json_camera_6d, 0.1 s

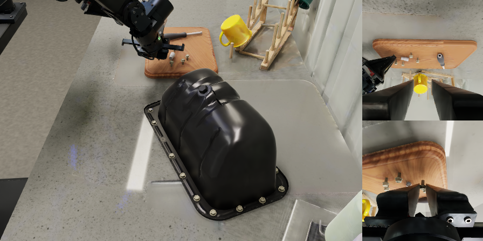R -66 -189 1003, 15 18 97, -97 -16 18, 10. L -208 -315 1004, 76 46 46, -7 -64 76, 24. Camera 545, 0 -76 -64
{"right": {"position": [-0.066, -0.189, 1.003], "rotation": [-0.185, 0.970, -0.156, -0.971, -0.156, 0.181], "gripper": 0.010}, "left": {"position": [-0.208, -0.315, 1.004], "rotation": [-0.644, 0.613, 0.458, -0.069, -0.642, 0.764], "gripper": 0.024}}

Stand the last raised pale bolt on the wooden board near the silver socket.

{"right": {"position": [-0.066, -0.186, 1.010], "rotation": [-0.190, 0.969, -0.156, -0.970, -0.161, 0.180], "gripper": 0.005}, "left": {"position": [-0.208, -0.315, 1.004], "rotation": [-0.644, 0.613, 0.457, -0.069, -0.642, 0.764], "gripper": 0.025}}
